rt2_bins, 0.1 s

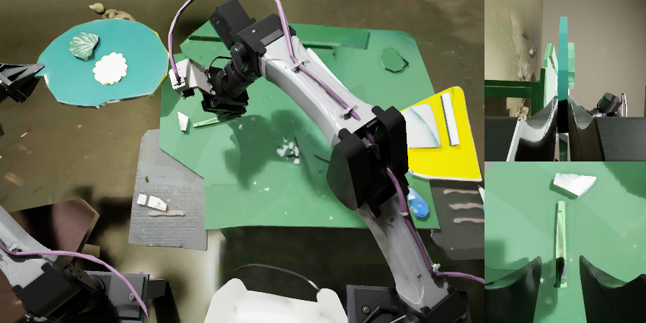R 389 83 45, -18 60 -78, 94 33 3, 39. L 479 507 41, 81 -58 -3, 4 0 100, 9. Camera 57 -5 714, 31 4 -95, 5 -100 -3

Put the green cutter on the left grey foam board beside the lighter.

0 128 128 128 128 128 128 142 128 128 128 128 128 128 255
